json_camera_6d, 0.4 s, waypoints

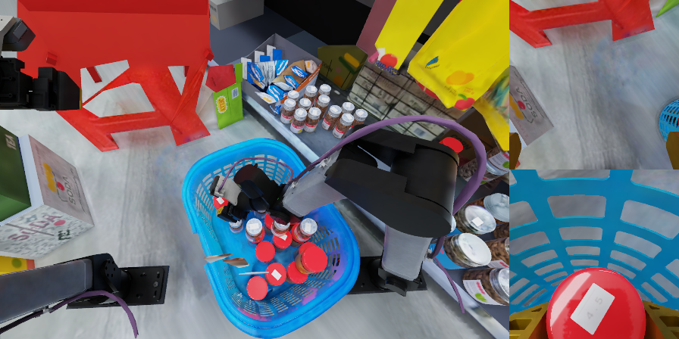R -94 98 623, -75 15 65, 25 -84 48, 50. L -361 -116 354, -4 2 100, 100 -1 4, 93. Camera 694, 2 -49 -87
{"right": {"position": [-0.094, 0.098, 0.623], "rotation": [-0.613, -0.523, -0.592, 0.252, -0.840, 0.481], "gripper": 0.050}, "left": {"position": [-0.361, -0.116, 0.354], "rotation": [-0.009, -1.000, 0.021, 0.999, -0.008, 0.039], "gripper": 0.093}}

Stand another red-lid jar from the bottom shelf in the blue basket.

{"right": {"position": [-0.092, 0.103, 0.629], "rotation": [-0.627, -0.522, -0.578, 0.252, -0.838, 0.484], "gripper": 0.068}, "left": {"position": [-0.361, -0.116, 0.354], "rotation": [-0.009, -1.000, 0.021, 0.999, -0.008, 0.039], "gripper": 0.093}}
